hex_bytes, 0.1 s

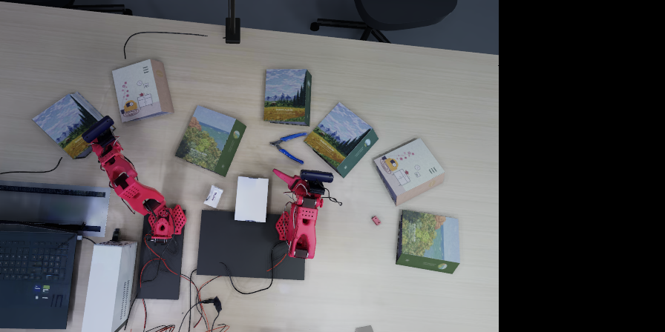R 199 907 119, 7 88 47, 87 18 -46, 115. L -419 894 255, -55 60 59, 84 40 37, 5. Camera 945, 5 98 17, 100 -5 0

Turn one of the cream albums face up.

80080080080080080000083C8077C982483192FEE6
